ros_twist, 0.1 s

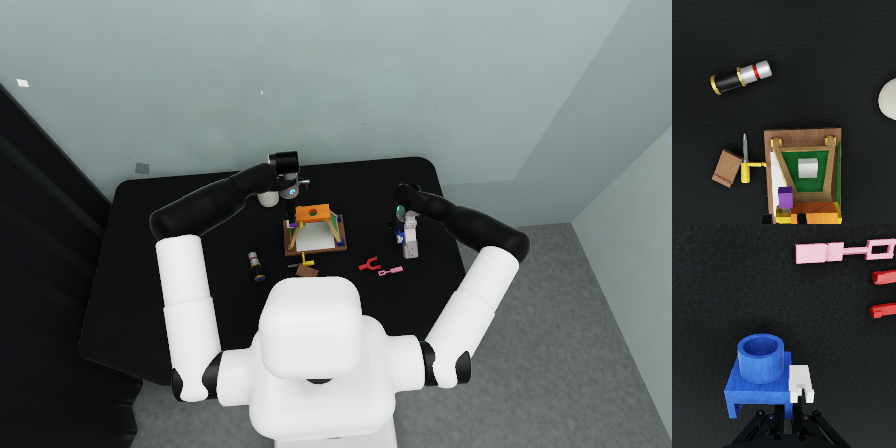R 510 -273 65, 17 2 -98, -9 100 0, 6. L 504 84 200, -1 4 -100, 100 7 -1, 24. Camera -132 -21 1238, 50 -3 -87, -6 -100 0

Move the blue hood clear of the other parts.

right_twist: {linear: {x: 0.002, y: -0.005, z: -0.019}, angular: {x: 0.02, y: 0.00, z: 0.09}}
right_gripper: {position: 0.000}
left_twist: {linear: {x: 0.000, y: 0.000, z: 0.000}, angular: {x: 0.00, y: 0.00, z: 0.00}}
left_gripper: {position: 0.024}
